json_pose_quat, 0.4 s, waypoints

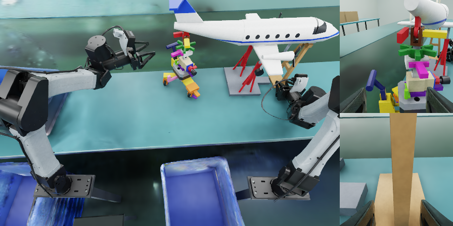R 474 -542 32, 98 8 -20, 8 -100 0, 46. L 471 89 241, 47 -89 0, -89 -47 -1, 59. Camera -85 -3 714, 49 1 -87, 1 -100 -1
{"right": {"position": [0.474, -0.542, 0.032], "rotation": [0.027, -0.775, -0.029, -0.631], "gripper": 0.046}, "left": {"position": [0.471, 0.089, 0.241], "rotation": [0.364, 0.603, -0.367, 0.608], "gripper": 0.059}}

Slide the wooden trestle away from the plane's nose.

{"right": {"position": [0.480, -0.546, 0.040], "rotation": [0.023, -0.766, -0.026, -0.641], "gripper": 0.022}, "left": {"gripper": 0.060}}
